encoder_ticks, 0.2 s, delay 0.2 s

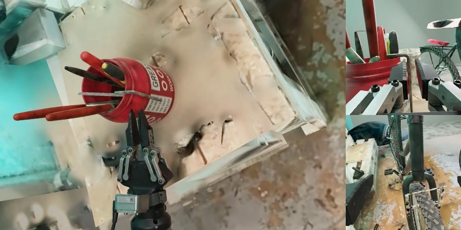R joints -100 62 72 132 41 -32 -25, 423 -333 230, 92 26 -28, 26 -97 -3, 100. L joints 88 -64 -32 -102 -21 -31 -6, 489 344 146, 97 2 24, 3 -100 -4, 12. Camera 457 -8 689, 5 47 -88, 1 -88 -47
913,2755,2865,3551,2519,1688,1763,100,3046,1320,1687,886,1810,1701,1983,12

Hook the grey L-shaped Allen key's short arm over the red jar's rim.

913,2755,2865,3551,2519,1688,1763,100,3149,1301,1646,808,1823,1685,1989,70
